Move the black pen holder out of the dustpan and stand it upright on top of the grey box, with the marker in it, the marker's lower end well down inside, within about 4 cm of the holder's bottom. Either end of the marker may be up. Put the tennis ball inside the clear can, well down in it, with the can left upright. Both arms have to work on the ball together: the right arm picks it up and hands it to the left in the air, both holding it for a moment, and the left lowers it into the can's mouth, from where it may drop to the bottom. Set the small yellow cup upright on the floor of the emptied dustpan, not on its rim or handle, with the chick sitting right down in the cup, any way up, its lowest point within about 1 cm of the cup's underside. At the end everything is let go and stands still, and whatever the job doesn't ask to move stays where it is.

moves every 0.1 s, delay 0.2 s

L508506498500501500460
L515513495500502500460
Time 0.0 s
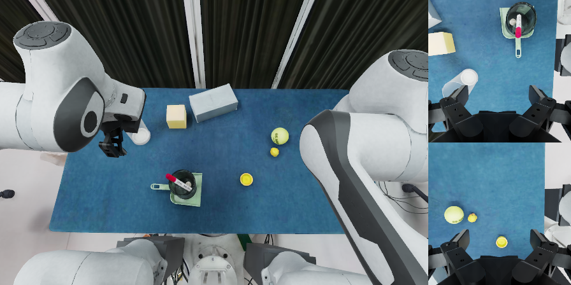C568 R567643298502600496493496400085e557555183 L441640309498600498491497400085e434555193

L530525491500504499460
L543537486500505499460
L555547482500505498476
L561552479500505498485
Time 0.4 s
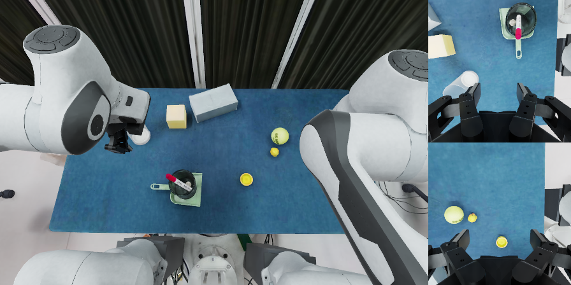C568 R567643298502600496493496400085e557555183 L444642309497600498488498401047e434555193

L562557480500505498500
L561561482500505498500
L554566486499505498500
L548569488498504498500
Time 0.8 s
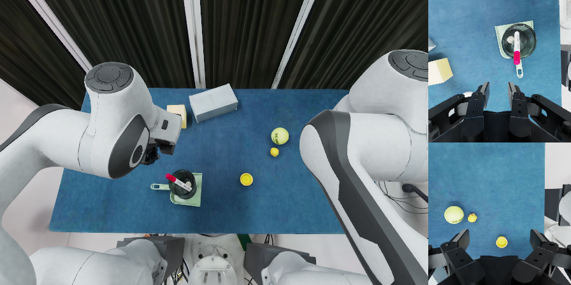C568 R567643298502600496493496400085e557555183 L462657304498600502479501402028e433554195

L534564493497503498500
L523558496496502498500
L512536494496500498500
L505517491496499498500
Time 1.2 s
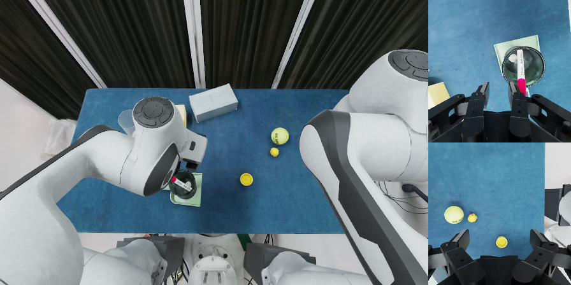C568 R567643298502600496493496400085e557555183 L472672302498600503474503404028e434551203

L504506491497498498500
L504500493
L504500493
L504500493
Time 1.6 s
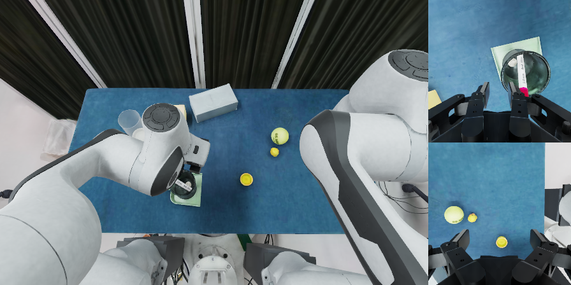C568 R567643298502600496493496400085e557555183 L473678301498600501473500404028e436549211

L504500493
L504500493
L503500493
L501500494
L499500495
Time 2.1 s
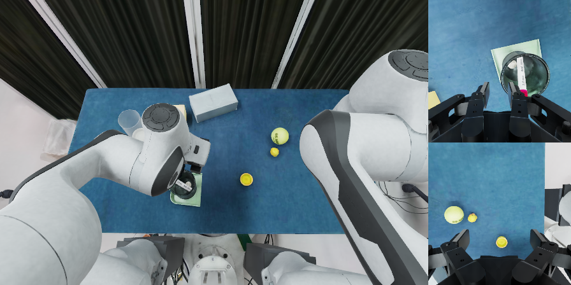C568 R567643298502600496493496400085e557555183 L474678301499600500474500403028e436549211

L498499497
L498499498
L498498499
hold
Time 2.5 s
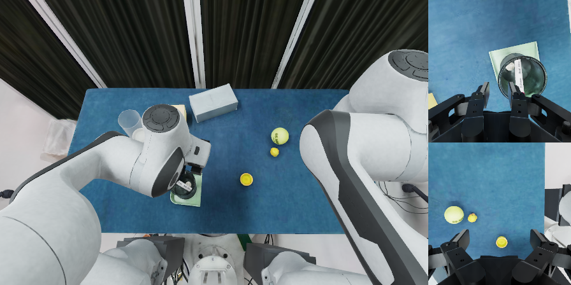C568 R567643298502600496493496400085e557555183 L474679300500600499475499403028e436549211

hold
hold
hold
hold
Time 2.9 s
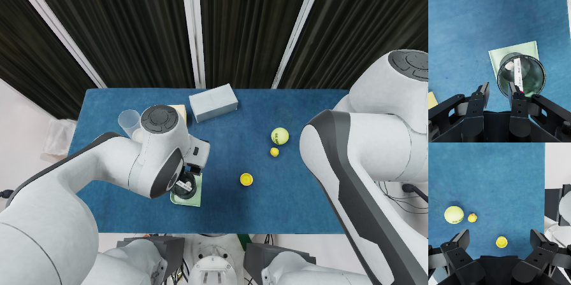C568 R567643298502600496493496400085e557555183 L474678299500600500475500403028e435549209

hold
L501508501
L502515502
L503525503
L504534505
L505541505
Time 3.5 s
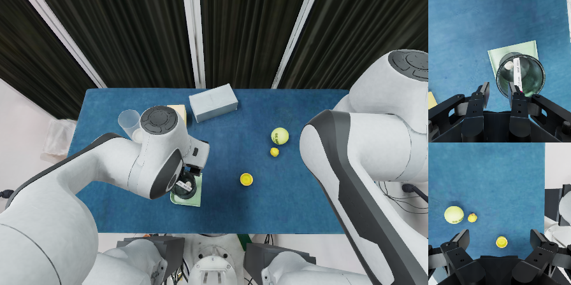C568 R567643298502600496493496400085e557555183 L473679299500600500475500403028e436549211

L506545505
L507543505
L507539505
L506531506
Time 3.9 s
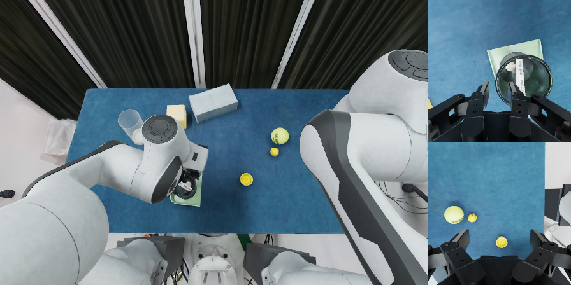C568 R567643298502600496493496400085e557555183 L473687299501600501475501403028e438548217

L505524506
L503516505
L502510504
L502508505
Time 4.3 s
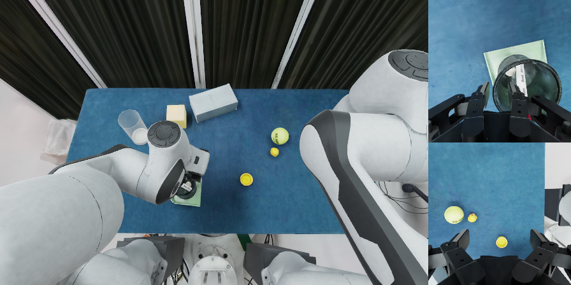C568 R567643298502600496493496400085e557555183 L473693298501600500474500403028e440547225

L503508505
L503508505
L503508505
L503508505
L503508505
L502508505500500501472
L501507504500500501472
L500505504499500501473
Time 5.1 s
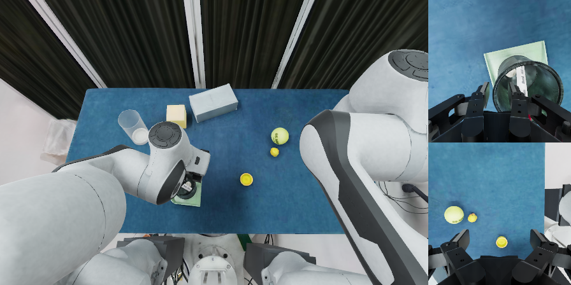C568 R567643298502600496493496400085e557555183 L474694298501600500475500403027e441547226

L500503504500501501489
L500502503500501501495
L499502502500501501495
L499502502500500501495
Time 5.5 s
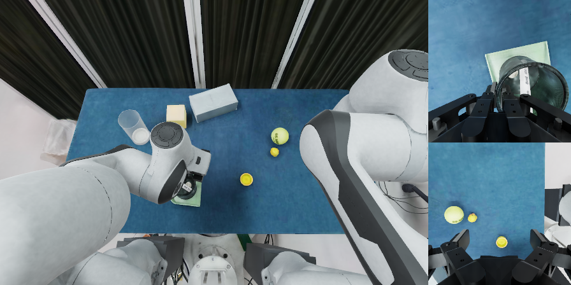C568 R567643298502600496493496400085e557555183 L474695299500600500475500403005e442548228

L499502502
L499502502
L499502502
L499502502
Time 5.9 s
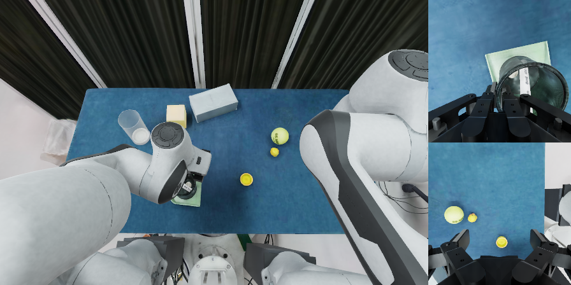C568 R567643298502600496493496400085e557555183 L474695299500600500475500403005e442548228

L502493498
L505485493
L505474493
L504463492
L503446494
L502432494
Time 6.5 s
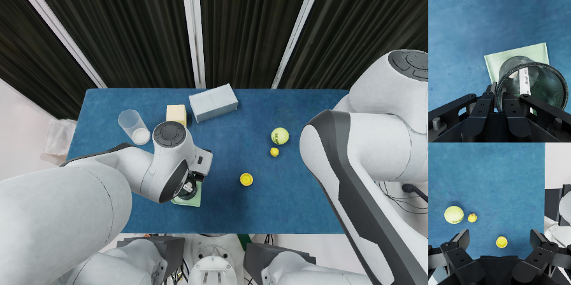C568 R567643298502600496493496400085e557555183 L475693298499600498475498403005e441548225

L504420503502499498495
L505413512503497498495
L510426532503495497495
L514443549502494498495
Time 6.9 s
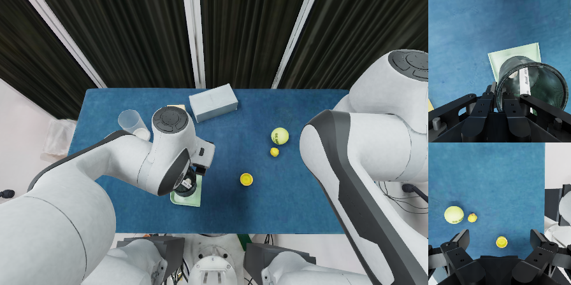C568 R567643298502600496493496400085e557555183 L476680300498600498475497403005e438548215

L515467564500494499495
L515485573498494500495
R499508510501496502500 L518498580496494501495
R498516520501492504500 L521504583495494501495
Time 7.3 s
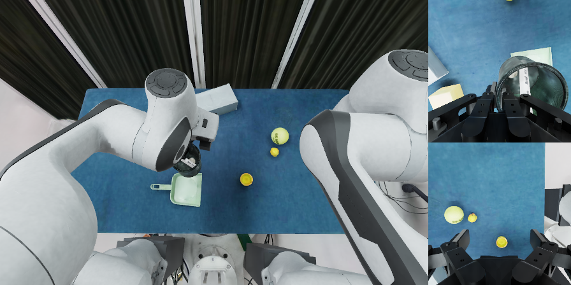C568 R567643298502600496493496400085e557555183 L480662317500600504482504402005e438549217

R495531538502485507500 L523504586496494500495
R492546552502480511500 L524501587497494500495
R490558564501476513500 L523497586498494501495
R489564571500473514500 L521493585498495501495
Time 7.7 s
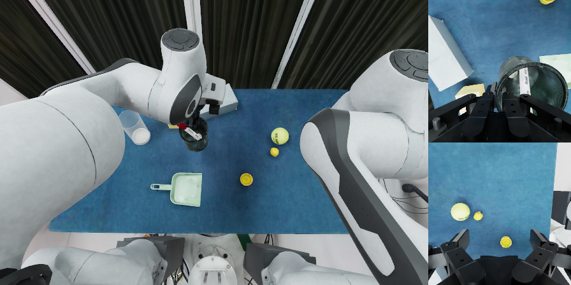C568 R567645304500600501501501400085e559554188 L485664338501600501488502401005e443549238

R490568575500472513500 L521492585498495501495
R491571578501472513500 L520492587499495502495
R493576572501473511500 L520497586499494502495
R495581564501475510500 L520503584499494502495
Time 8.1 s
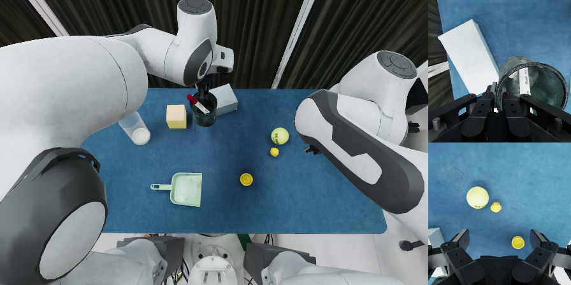C568 R563664324483599504529508405085e563549216 L492666365502600500495501400005e446557264

R497575547501482506500 L518512565499496502495
R499567532500489503500 L515518547
R499540515500495501500 L510506522500500503495
R497514503500497501500 L504489504500501503495
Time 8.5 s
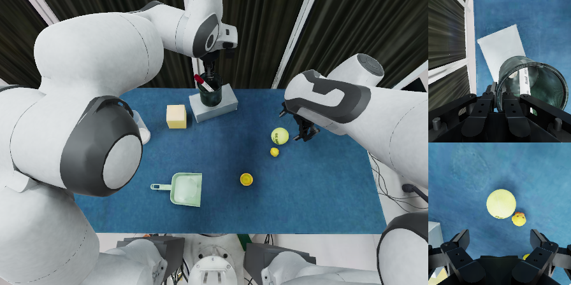C568 R563685338475597501546512412085e562551243 L496673386503600500501499400005e449568280

R495498500 L501475498501502503495
R494492500502498502500 L499468496502502504495
R494493500 L499469496502502504495
R494495499 L499471494501502504495
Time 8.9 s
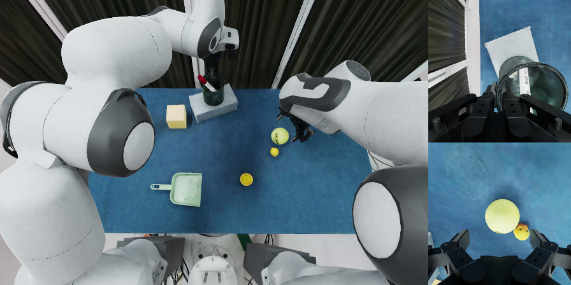C568 R564690339476597499547511413085e561554251 L497678388503600498502498400005e451574286

R495497498 L499472494501502504495
R495498497 L498473494501502504495
R495498497 L498475495501501503495
R496498497 L498481496
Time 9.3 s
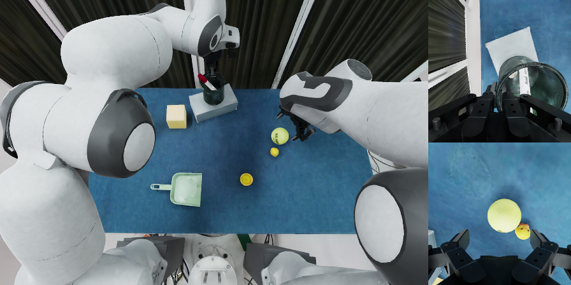C568 R563689340475597500548512413085e561554250 L498676388502600498501498400005e451573285

R497499497 L498489497
R499499497 L498499498
R500500497 L499506499
R501501497 L499508498
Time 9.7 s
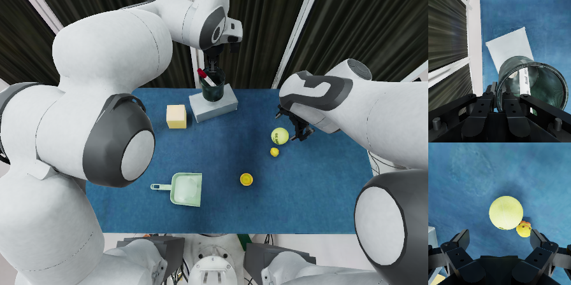C568 R562689340474597500549513414085e561554250 L497669387499600500500500400005e452571282

R501501498 L501507499
L502504501
L503502503
L503501504
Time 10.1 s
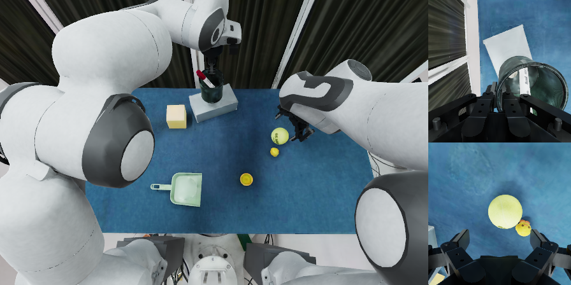C568 R562689339474597500549513414085e561554250 L496670386499600498500498400005e452570282

L503501504
L502501503
L502502502
L501502501
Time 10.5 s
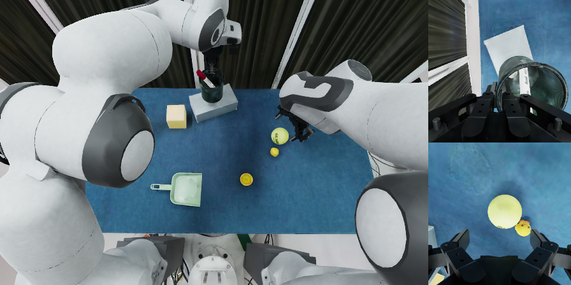C568 R562689339474597500548513413085e561554250 L497670387499600499500499400005e452570282

L501502501
hold
hold
hold
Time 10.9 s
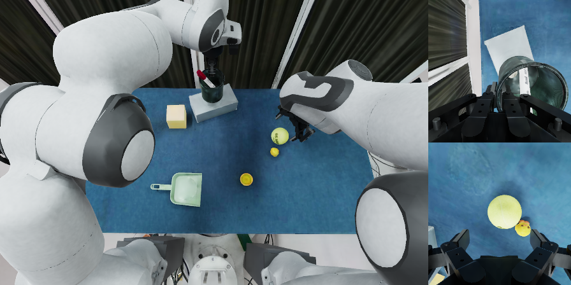C568 R562689339474597500548513413085e561554250 L497671387499600499500499400005e452571282

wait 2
R500508502 L502503502
R500516503 L502508502
R500527504 L503514503
R500537506 L503519503
R500544506 L502520503
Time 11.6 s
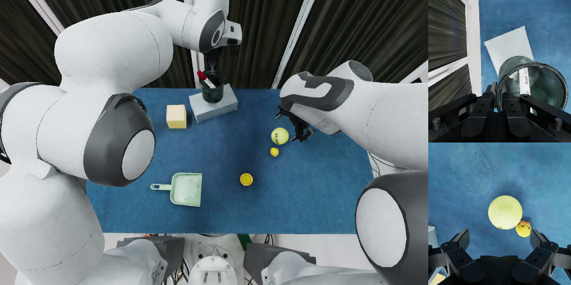C568 R562690339473596501548514414085e561554251 L497672387500600499500499400005e452571283

R500547506 L501519502
R499543507 L500514502
R500538508 L500509501
R500529510 L498503498
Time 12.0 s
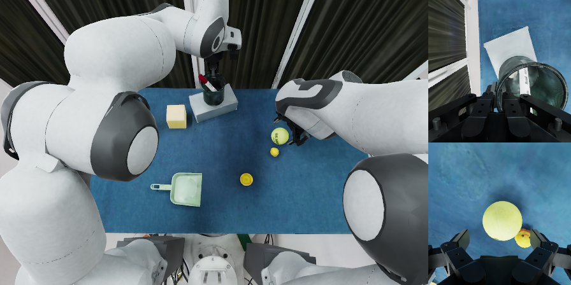C568 R562700338474597501548514414085e560557256 L498678387500600499500499400005e452573285

R500522511 L497498496
R500514508 L497498496
R500509505 L497498496
R500507505 L497498496
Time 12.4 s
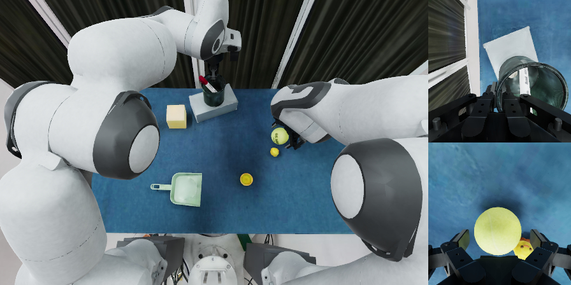C568 R562705338475597500549513414085e560559261 L498679387500600499500499400005e452574285

R500507505 L497498496
R500507505 L497499496
R500507505 L497499496
R500506505 L497499496
R500506505 L497499496
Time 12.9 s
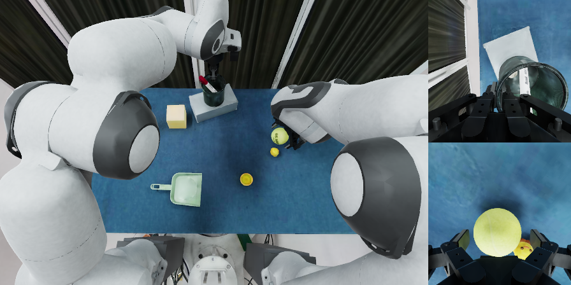C568 R562706338474597500549513414085e560560262 L498679387500600499500499400005e452574285

R500505505500500500460 L497499496500500501523
R500503505500500500460 L497499497500500501523
R500501503500500500460 L498499499500500501523
R500499501500500500460 L498499501501500500510
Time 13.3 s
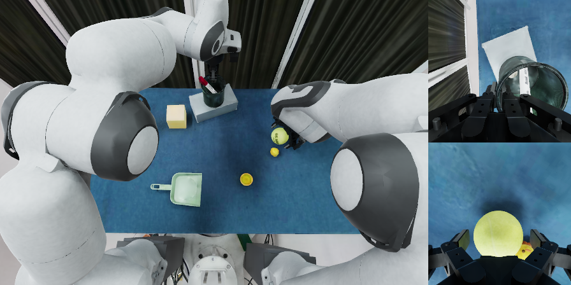C568 R562708339474597500548513413070e560561263 L498679386500600499500499400017e452573285

R500499499500500500460 L499499502
R500499498500500500460 L499499502
R500499498500500500460
hold
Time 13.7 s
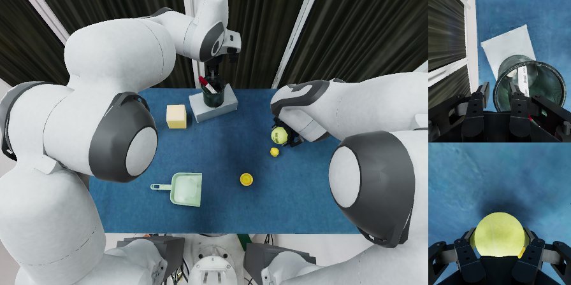C568 R562708339474597500548513414063e560561263 L497678386500600500501500400028e452572284

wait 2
R500499498
R500488498 L500491500
R500477498 L500481500
R499460498503497505490 L500462500
R498444498507494509490 L500447499
R496430496512489516490 L501435497498501496500
R495422494516486520490 L503428497498501491500
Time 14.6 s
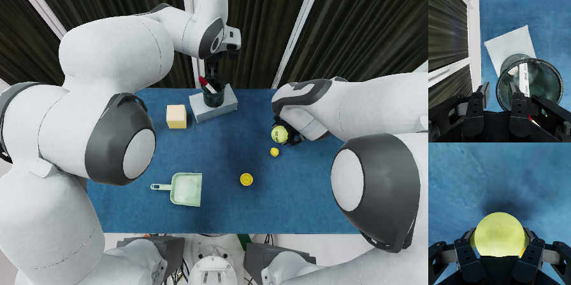C568 R562704340472596501549515414063e561560261 L497673387500600501501501400028e451570282

R489421490518484523490 L503432488497501481500
R484422488518484523490 L503438480497502473500
R475427487518484524490 L497454464497502469540
R469431487518483523490 L492467450497502468540
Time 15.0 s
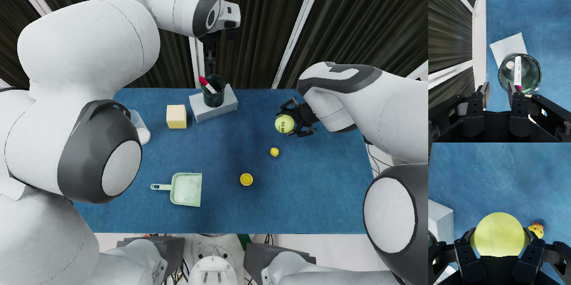C568 R560681342450586512555542428063e564553248 L497650386512599502502502400028e447563274

R463436486519483523490 L490484438498502468540
R460440487518483523490 L490495432500502468540
R455444487518483523490 L490502430501501468530
R453447487518483524490 L491504431502501469517
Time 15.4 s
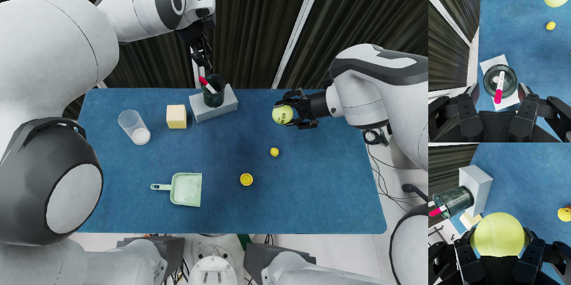C568 R550662341428568516552568448063e565550239 L493642373543590499501498400068e441555261

R449452488518484524490 L491503433502500469500
R446456488518484524490 L491500435503500468500
R442464488518483523490 L492497438502500469500
R437472488518482523490 L492494443503500469500
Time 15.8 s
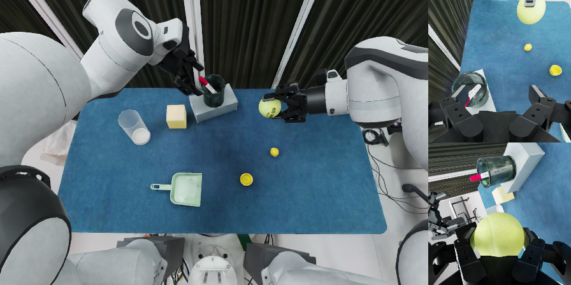C568 R535648339411544514539588472063e565550237 L489646353568574498500497400085e439550247

R434484489516483521490 L495491454503500474500
R433495490514484520490 L498488465504500477500
R441502492509488513490 L503486482504499484500
R449505494504492508490 L506484494504499489500
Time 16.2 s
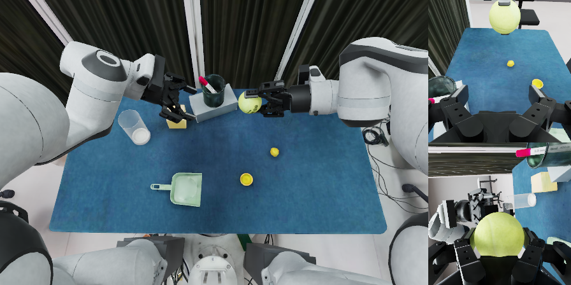C568 R519640337403523508523597493063e564550239 L485649338582557497500496400085e438548239

R467503497501495503490 L508484503504500493500
R482499498500497501490 L509483506504500494500
R493498499 L509483507504500494500
R498498500 L509484507504500494500
